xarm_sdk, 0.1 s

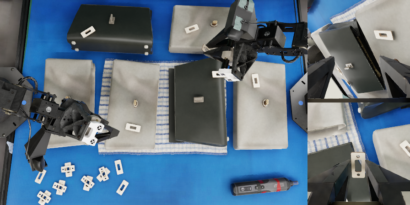R 104 -111 170, 20 69 -69, 96 -27 1, 14. L -89 123 158, -18 -69 -70, 45 58 -68, 52. Camera -159 12 778, 21 1 -98, 1 -100 -1
right.set_servo_cartesian([104.1, -111.5, 170.2, 179.4, -46.2, 74.7])
right.set_gripper_position(206)
left.set_servo_cartesian([-88.9, 122.7, 157.7, -135.8, 12.1, 153.6])
left.set_gripper_position(744)

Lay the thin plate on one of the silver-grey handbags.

right.set_servo_cartesian([139.6, -150.5, 156.9, 180.1, -31.4, 66.7])
right.set_gripper_position(0)
left.set_servo_cartesian([-125.9, 137.6, 137.0, -152.3, 11.3, 139.6])
left.set_gripper_position(751)
